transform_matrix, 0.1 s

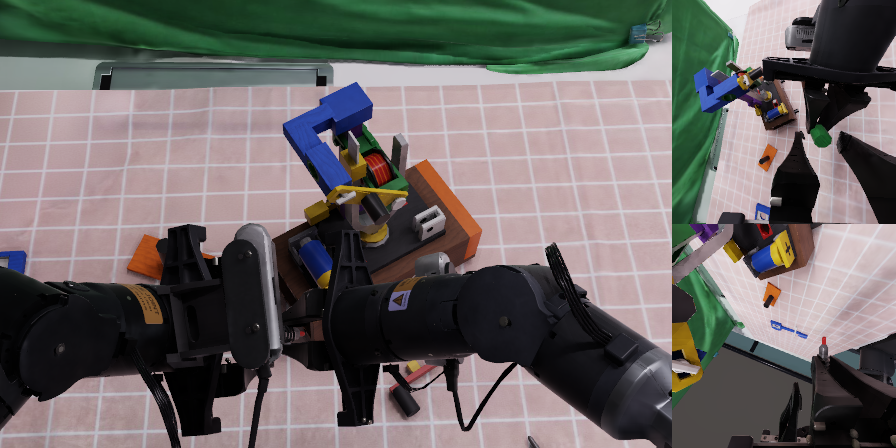R 271 61 204, 19 72 -67, -93 -9 -35, 14. L 260 85 237, 34 -49 -80, -94 -13 -32, 43. Camera -1 14 861, 49 1 -87, 3 -100 0
right matrix: 0.314 -0.931 0.187 0.271 -0.692 -0.090 0.716 0.061 -0.650 -0.355 -0.672 0.204; gripper: 0.014
left matrix: -0.056 -0.937 0.344 0.260 -0.861 -0.129 -0.492 0.085 0.506 -0.323 -0.800 0.237; gripper: 0.043

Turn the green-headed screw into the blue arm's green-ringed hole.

right matrix: 0.315 -0.930 0.188 0.271 -0.692 -0.089 0.717 0.061 -0.650 -0.356 -0.671 0.204; gripper: 0.000
left matrix: -0.043 -0.942 0.333 0.260 -0.866 -0.132 -0.483 0.084 0.499 -0.309 -0.810 0.230; gripper: 0.044
